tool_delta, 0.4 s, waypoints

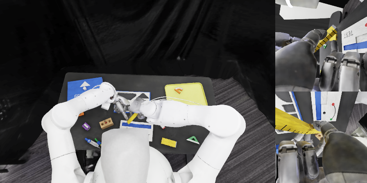R -6 953 305, 5 100 4, 63 0 -78, 19, tips -42 -83 196, -41 -108 196, -22 -77 99, -3 -78 93, 16 -85 82. L -58 987 288, 31 32 -89, 35 83 42, 21, tips -47 77 196, -47 105 194, -28 75 100, -8 77 94, 9 86 86. Camera 1154, 0 90 43, 100 0 0

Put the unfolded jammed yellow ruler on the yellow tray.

R510503506501498502485t500500500i500500500 L500501485500500500502t500501500i500499500r500500500
